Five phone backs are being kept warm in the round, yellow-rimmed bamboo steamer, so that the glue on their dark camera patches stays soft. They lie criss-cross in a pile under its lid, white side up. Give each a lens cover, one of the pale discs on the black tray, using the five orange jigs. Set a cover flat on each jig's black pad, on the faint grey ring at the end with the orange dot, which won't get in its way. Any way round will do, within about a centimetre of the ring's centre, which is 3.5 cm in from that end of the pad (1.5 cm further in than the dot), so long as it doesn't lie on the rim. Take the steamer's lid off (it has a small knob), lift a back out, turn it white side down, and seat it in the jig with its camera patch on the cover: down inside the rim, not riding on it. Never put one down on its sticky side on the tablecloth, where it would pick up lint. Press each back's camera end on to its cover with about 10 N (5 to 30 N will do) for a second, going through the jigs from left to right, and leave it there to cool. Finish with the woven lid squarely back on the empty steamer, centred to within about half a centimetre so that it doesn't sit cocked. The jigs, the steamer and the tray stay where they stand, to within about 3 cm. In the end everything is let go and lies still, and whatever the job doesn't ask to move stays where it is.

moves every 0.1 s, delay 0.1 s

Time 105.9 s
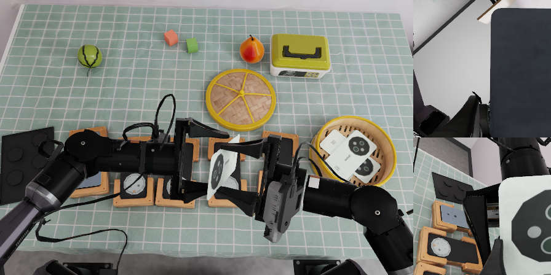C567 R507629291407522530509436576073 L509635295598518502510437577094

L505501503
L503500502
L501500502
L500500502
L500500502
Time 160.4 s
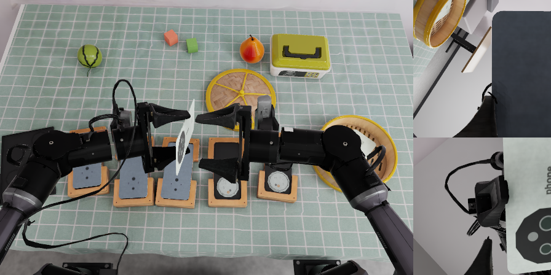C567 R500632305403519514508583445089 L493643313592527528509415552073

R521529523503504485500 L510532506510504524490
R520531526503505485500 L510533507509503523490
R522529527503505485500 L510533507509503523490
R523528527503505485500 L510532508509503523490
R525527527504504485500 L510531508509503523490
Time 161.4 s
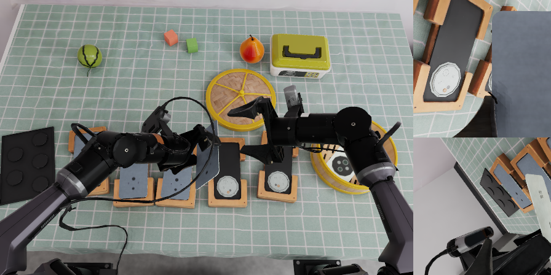C567 R519657322420555524536576445089 L502670315563572528567431528073

R533524521502503485500 L508525511510502520490
R534524520502503485500 L509525510510503520490
R536523519502503486500 L510525511511503520490
R537522518502502486500 L510526511511503521490
R538521517501502486500 L509527510510503522490
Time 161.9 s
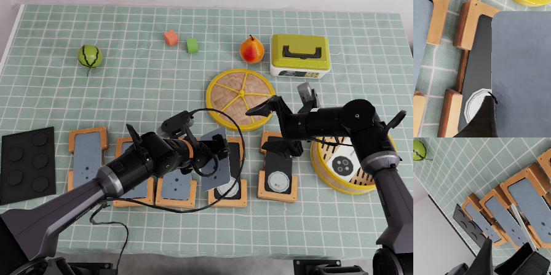C567 R531666328432568526547568444089 L505681317544583534584448517073

R539521516501502485500 L509528509510503523490
R540520514500502485500 L508528509510503523490
R540520513500502486500 L508527509510503522490
R541519512500502486500 L508527509510504522490
R542518511500502486500 L509526509510504522490
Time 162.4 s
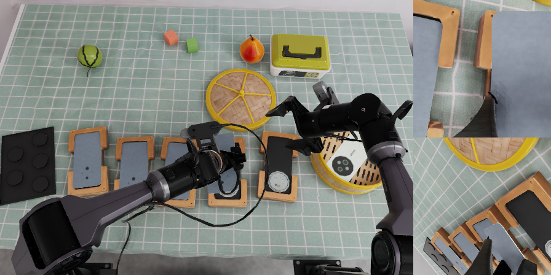C567 R546676332447581526557557441089 L510695319519589542597476507073

R543517511500502486500 L508524508509503520490
R544516510499502486500 L507522508508502518490
R544516509499501486500 L504519505506501512490
R545515508499501486500 L502517503505500507490
R545514506498501486500 L501512502503500503490
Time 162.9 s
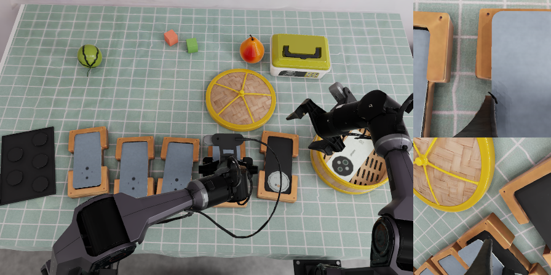C567 R563684335464590523566542437089 L513707320500587550600500500073

R545514504498501486500 L501509502
R546513503498501486500 L501507501
R547512502498501487500 L501507500
R547511502497501487500 L501504500
R547510501497500487500 L500502501
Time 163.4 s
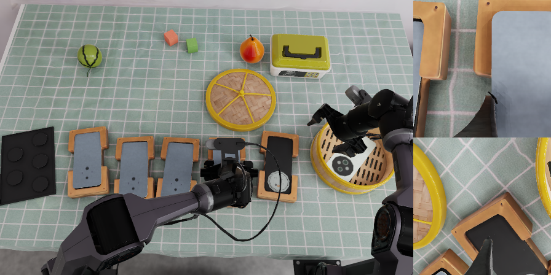C567 R580690334480596518570527434089 L514711320498587550600501501073

R547509499497500487500
R543508498497500488500
R533505499498500490500
R528503499498500492500 L499500502
R525502500499500493500
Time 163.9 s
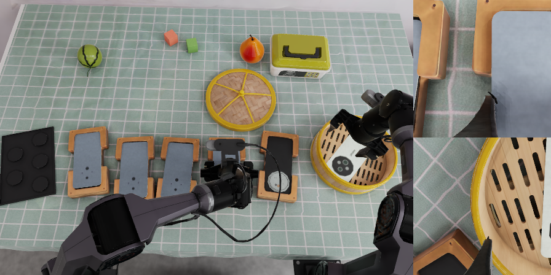C567 R594695333493599512573513433089 L514711320498586551600501501073

R524502500499500494500
R521501500499500494500
R517500501500499495500
R515499501500499496500
R514500501500500496500
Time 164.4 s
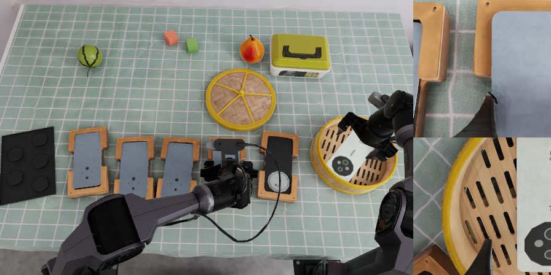C567 R600696331499600509574507433089 L514711321498586551600501501073

R514500501500500496500
R514500501500500496500
R514499502500500496500
R511498503
R508497503
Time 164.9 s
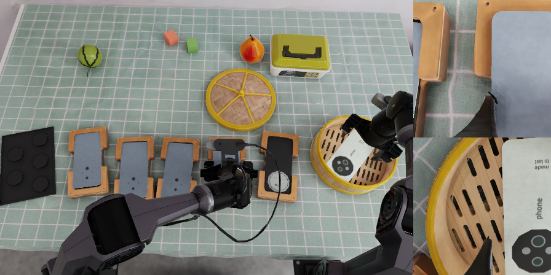C567 R603697331502600507574503433089 L514711321498586551600501501073

R506498502
R505498502
R505498502
R505498502
R505498502
R503498502
R501499502
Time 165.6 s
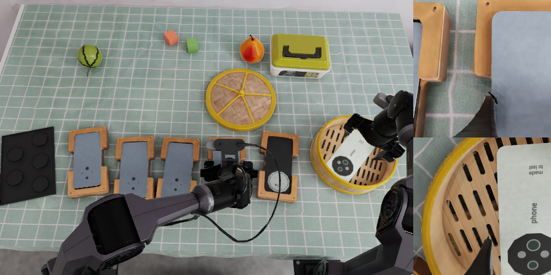C567 R604696331503600508574503433089 L514711321498586551600501501073

hold
hold
hold
hold
L501499500
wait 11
L501501500
L502501500
hold
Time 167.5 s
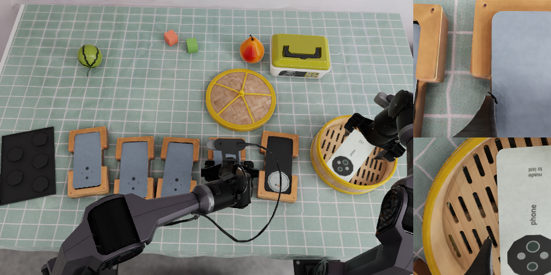C567 R605696331503600508574503433089 L514710321499586552600501500073

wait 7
L498500500
L497500500
L496500499
L496500499
L496500500
L497499500
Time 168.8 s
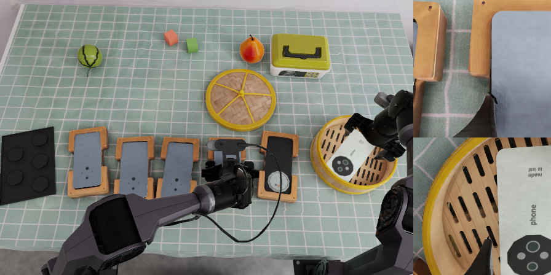C567 R605696331503600508574503433089 L514711320499586551600501500073

L498499500
L498498500
L498498501
L499497501
L500497501
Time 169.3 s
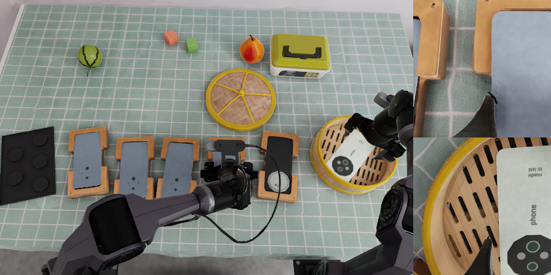C567 R605696331503600508574503433089 L514711320498586551600502500073

L500498501
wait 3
L501500501
L502500501
L502500501
L503500501
L503500501
L503500501
L503500501
L503500501
L502500501
hold
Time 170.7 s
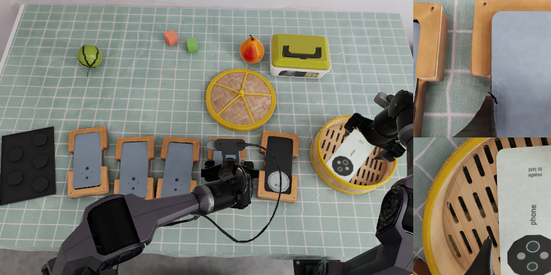C567 R605696331503600508574503433089 L514710320499586551600501500073

L500502500
L500502499
L500502499
hold
hold
hold
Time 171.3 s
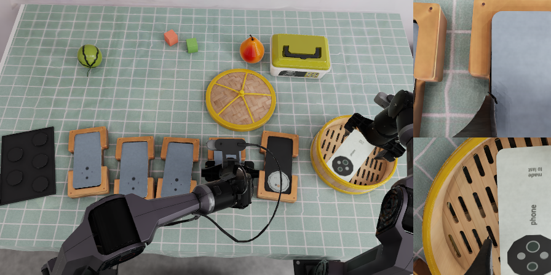C567 R605696331503600508574503433089 L514711320499586551600501500073

hold
L499500500
L497500500
L497500500
L497500500
L498500500
L498500500
L498500500
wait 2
L500498501
L500498501
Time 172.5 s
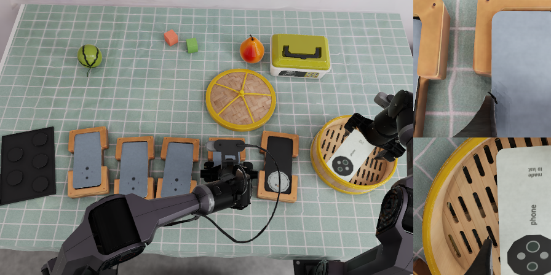C567 R605696331503600508574503433089 L514711320498586551600502501073

L500498501
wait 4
L501500500
L502500500
L503500500
L504500500
L504500500
L504500500
L503501499
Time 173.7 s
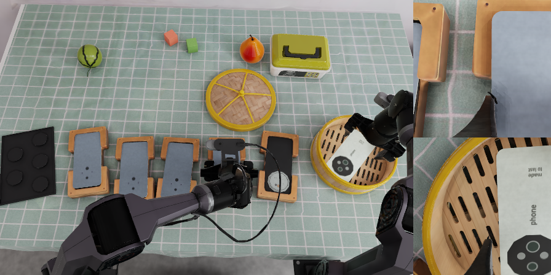C567 R605696331503600508574503433089 L514711321499586551600501501073

L503501499
L503501499
L502502499
L501502498
L500503498
L500502498
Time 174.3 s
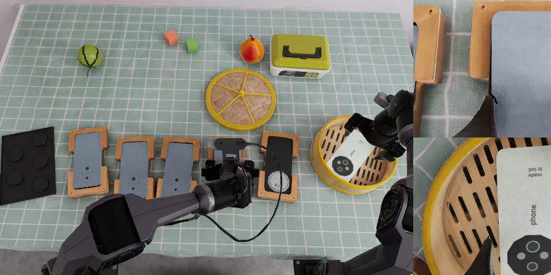C567 R605696331503600508574503433089 L515710321499586552600501500073

hold
hold
hold
hold
L499500500
L498500500
L498500500
L498500500
L498500500
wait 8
L499499501
hold
hold
hold
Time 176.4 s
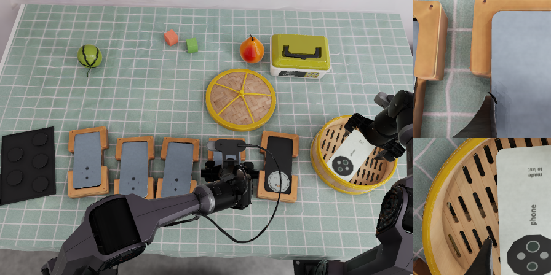C567 R605696331503600508574503433089 L514711320499586551600501500073

hold
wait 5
R501508500497500502509 L501500499500500500514
R502516500494499503509 L500500499500500500513
R501526500493499503505 L500500500500500500509
R501532499493499503500
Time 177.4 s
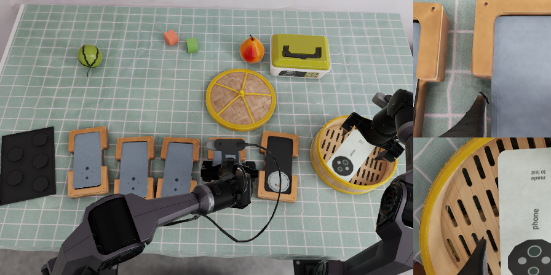C567 R605701332502600503575501434097 L514711321499586551600501501085

R501530500496500502500 L500495496498500500500
R501526500 L500490493496500500500
R501520500 L500491482489500500460
R501515499 L500493473484499500460
R500510499 L500496478487499500460
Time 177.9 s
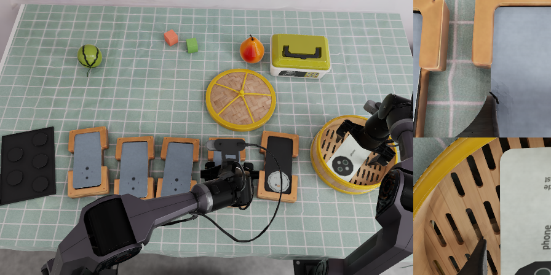C567 R605710332500600499576499435097 L514709316499590543600501501052

R500509499 L499499480488500501468
R500510499 L499500481488500501481
R500509499 L499504485490500501494
R500506499 L499507491494499500500
R500504499 L499510496
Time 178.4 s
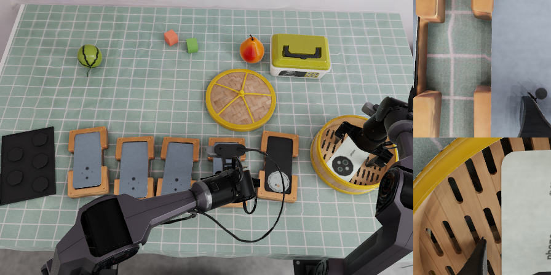C567 R605712332500600499576499435097 L514709308499596529600501500021

R500503498 L498512498
R500503498 L498513499
R500503498 L499510500
R500503498 L499511500
R500503499 L499514500
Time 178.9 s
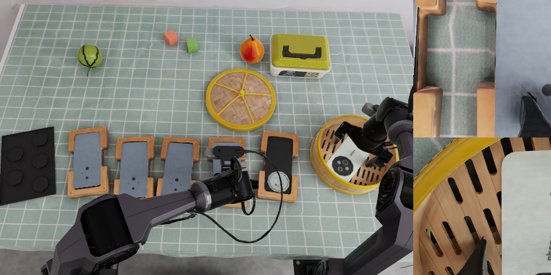C567 R605712332500600500576499435097 L513711308498596529600501501021

R500503499 L498516499
R500503499 L498518499
R500502499500501500465 L498518499
R500502499500501500465 L498517500
R499502499500500500478 L498517500
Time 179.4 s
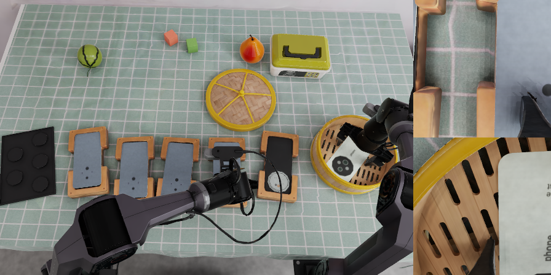C567 R606712331501600500575499434073 L513711308500596529600500501021

R498502500499500500490 L498517499
R498502500499500500490 L498517499
R498502500499500501490 L498517499
R498502500 L498517500
R498502500 L498517500
R499502500 L498517499
R499502499 L498517499
R499502499 L498517499
R499502500 L498517500
R499502500 L498517500
R499502499 L498517499
R499502499 L498517499
R499502499 L498517499
R499502500 L498517499
R499502499 L498517499
R499502500 L498517500
R499502500 L498517500
R499494500501500500490 L498510500
R499486500502500499490 L498502499
R499474500505500499490 L497490500
R500462500507500498490 L496478500498499501500
R500452501509500497490 L493468504497495496500
R500448501509500496490 L491461507496491491500
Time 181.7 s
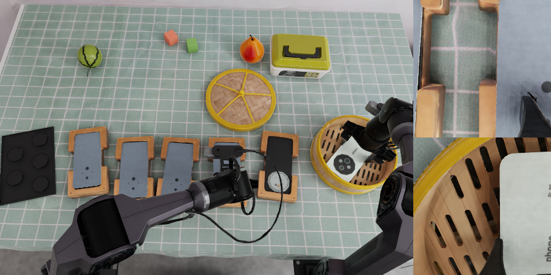C567 R605706331502600505575502434073 L513706308500596528600500502021

R492451504509501498490 L488460510495487487500
R485453507510502501490 L486461510495485485500
R474460511510504504490 L486462510494484484540
R467466512509505507490 L485464509494484484540
R463469513508505508490 L484466509493484484540
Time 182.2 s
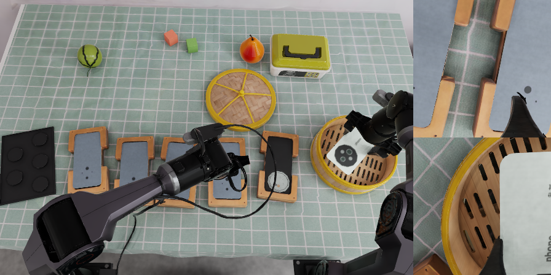C567 R599693334500599515572510431073 L508689313515596524595479523054

R462470512508505509490 L484467508493484484540
R461470512508504509490 L484469508493484484527
R461469511508504509490 L485470508493484483511
R461469510507504510490 L485472508493483483500
R461469509507504510490 L486472509493483483500
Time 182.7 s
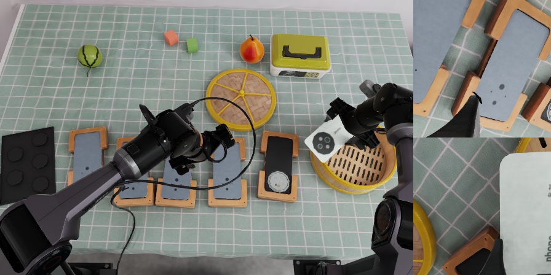C567 R583687339488597522564524427073 L501676317532592521580462546094

R461469508507504510490 L487474510493483482500
R460469507506503511490 L488475511493484482500
R460469506506503511490 L488477511494484482500
R459470506505502512490 L488479512494484482500
R458471505505502512490 L488480512494483482500
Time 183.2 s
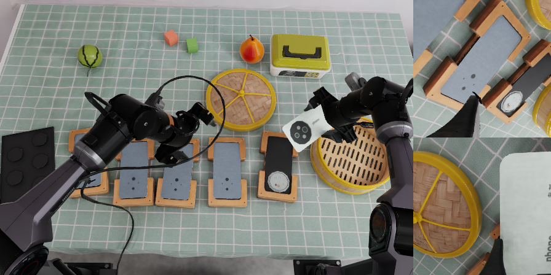C567 R567681342476593526555536425073 L495666322548585523557451566094

R458472505505502513490 L488482512494483482500
R458473504504502513490 L488483513494483481500
R458474504505502513490 L488484513495483481500
R457475505505502513490 L487485513495483481500
R457476505505503513490 L487485513495483482500
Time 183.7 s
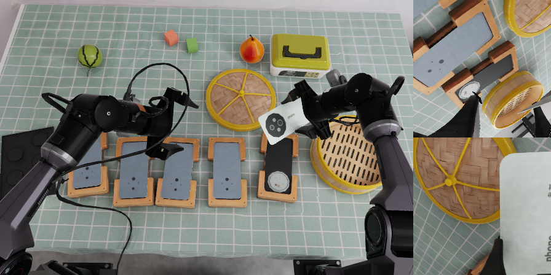C567 R552677343462588527547544423073 L489660326560575528530447579094

R457478504503503514490 L488485513495484482500
R457480504503503514490 L488485513495485483500
R457483503502503514490 L491487511496487485500
R456486502501503514490 L492490510496489488500
R456489501499504514490 L496493507498493492500
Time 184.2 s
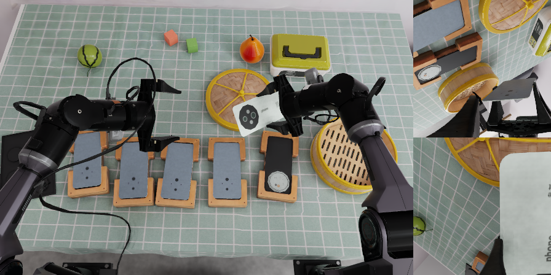C567 R533673345447579530533552421073 L484654331568563537500449586094

R457489500498504514490 L499496504499496496500
R458489499497505514490 L500498503
R461489499497504513490 L500499502
R470489499498503510490 L500499502
R476489500499503509490 L501499502
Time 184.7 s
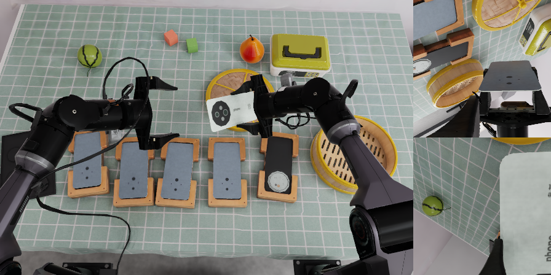C567 R517673344436571529520551416073 L483654331569561539496450586094

R479489499499503508490
R481490500500503507490
R484490500500502506490
R488490499501501505490
R490489499501501504490
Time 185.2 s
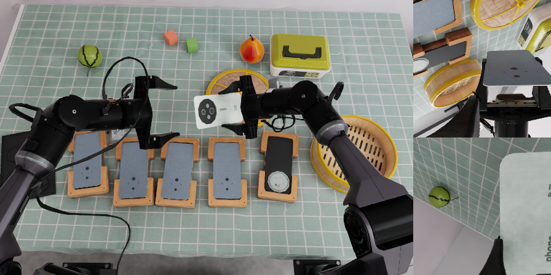C567 R510673344432567529512550414073 L484653332569561539495450586094

R490489499501501504490
R489489499500501504490
R489490499500501504490
R491490500501501503490
R494489500502500503490
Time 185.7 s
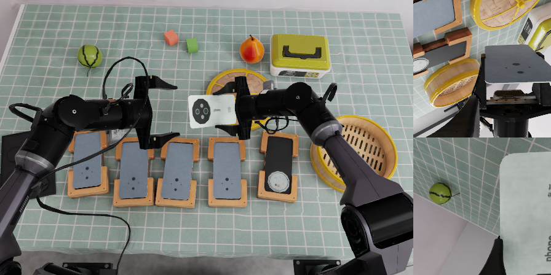C567 R507673344430565529509548413073 L484653332569561539495450586094

R497488501502500502490
R498488500
R498489500
R499488500503499501490
R499489500503499501490
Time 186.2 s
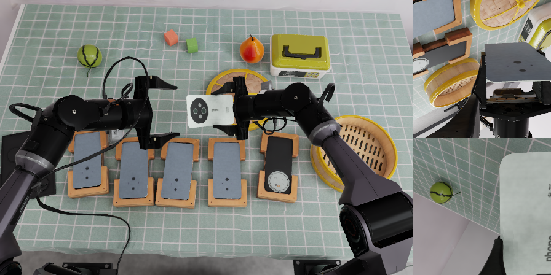C567 R506673344430565529508547412073 L484653332569561539495450586094

R499490500
R499491500
R499494499
R500497499
hold
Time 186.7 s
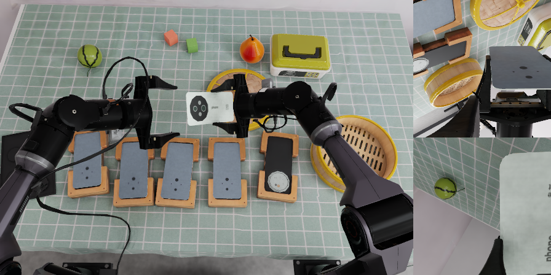C567 R506670345429564530508550414073 L484653332569561539495450586094

hold
hold
L504502503
L509505506499500499500
L514509509
L518512510499499499500
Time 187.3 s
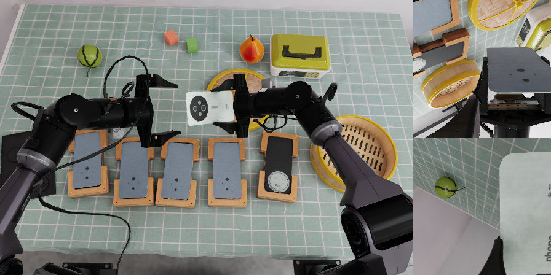C567 R506670345429564530508550414073 L485654334569560540494450586094

L518512509
L517511509
L512508505
L511507504
L510507503
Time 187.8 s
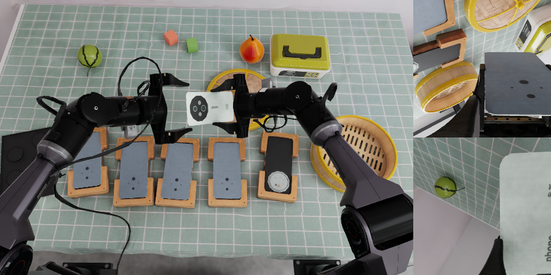C567 R506670344429564530508550414073 L490658337569560541492450587094

L510507503
L508506502
L508505502
L508505502
L509505502
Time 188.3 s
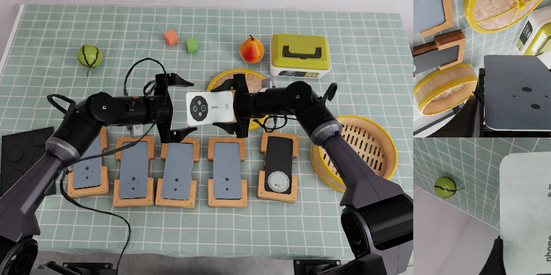C567 R506670344429564530508550414073 L493661339569560541492451587094

L508505502
L506504501
L504502499
L503501498
L503501498
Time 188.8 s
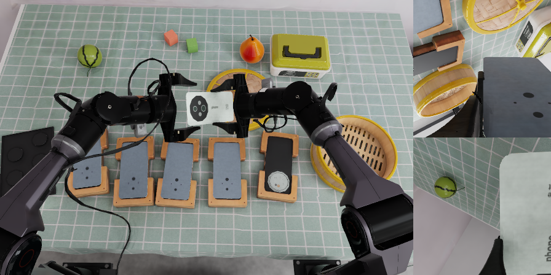C567 R506670344429564530508550414073 L494662339569560540492451587094

L503501498
L503501498
L502501499500501500466
L501501500500501500466
L500501500500500500480
L499500501501500500488
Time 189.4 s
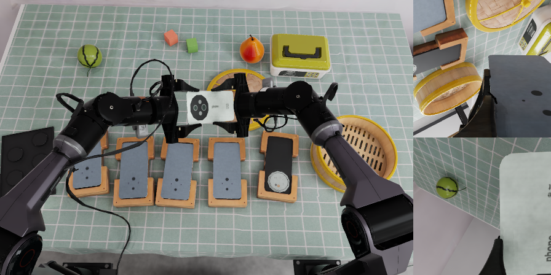C567 R506670345429563531507550414073 L495662339569560539493451587073

L499500501500500500488
L499500501500500500488
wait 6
R499501499500500500522
R499501499500500500522
R500501500500500500515
R501500501
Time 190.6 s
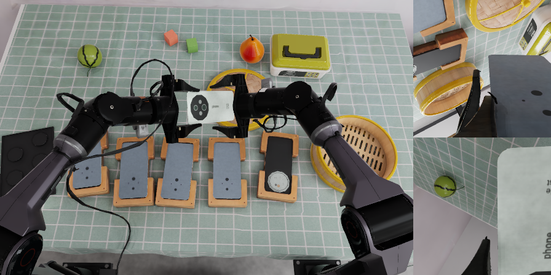C567 R505670344429563530509550414093 L495662339569560539493451587073

hold
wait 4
R504496499
R508493497
R514488494
R520485493
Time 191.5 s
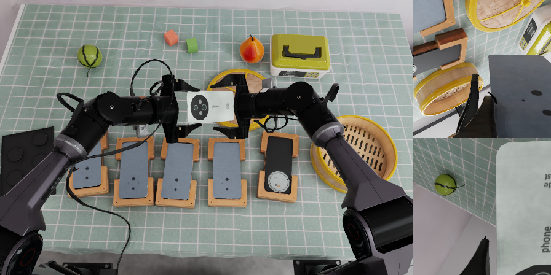C567 R507668343428563530508551414094 L495662339569560539493451587073

R522485492
R522485492
R519489493 L500500500516513510490
R517491494 L500500500532526519490
R509496497498501495500 L500500500544536527490
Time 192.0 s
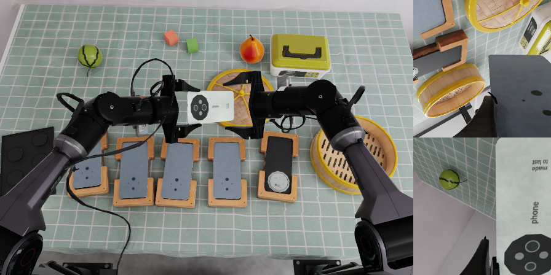C567 R514661340428562531508551414094 L495662339570560539506441581073

R503499498497501492500 L499500501549540530490
R501500500497501494500 L499499501550541530490
R500500501499500496500 L500499501550541530490
R500501502 L500498501551541530490
R500501503 L500498501551541530490
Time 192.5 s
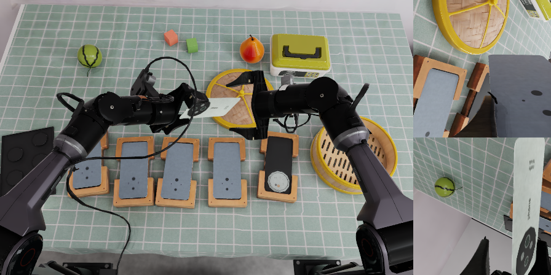C567 R515660339432567529510548413094 L494663339569561539559421519073

R500501503 L501498500551541530490
R500502503 L502498499550541530490
R500502502 L502498498550542530490
R501502502 L502498498549542530490
L502498497549541529490
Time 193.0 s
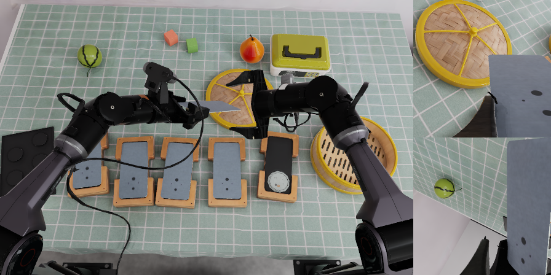C567 R515661340432568529510548413094 L494663341568561540565474429073

L501498497549541529490
L502498497549541529490
L502498497549541529490
R496500500499502494500 L501498497534528519490
R493499499498503489500 L501498497518515510490
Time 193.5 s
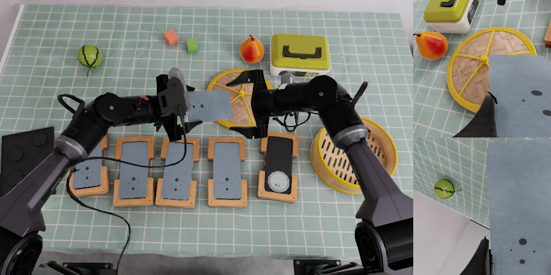C567 R515661340433568529511548413094 L494662341568561541512546412073

R490500499498507485500 L501498497506505503490
R490501499499509484500 L501498497
R490502500502511485500 L501498497
R492501502504511488500 L501498497
R494500503504509492500 L501499497
